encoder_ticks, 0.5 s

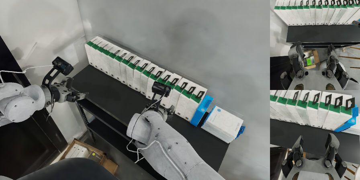R joints 34 -95 -32 -78 67 52 -3, 576 98 160, 80 14 -58, 18 -98 1, 79. L joints -117 -60 123 -135 -47 -2 -1, 400 391 252, 82 -2 -58, -3 -100 0, 80. Camera 163 -51 812, 51 36 -78, 58 -82 0
2439,965,1685,1161,2813,2640,2011,79,711,1360,3442,508,1509,2030,2042,80

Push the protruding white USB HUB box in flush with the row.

2511,970,1686,1093,2898,2649,1973,80,711,1360,3442,508,1509,2030,2042,80
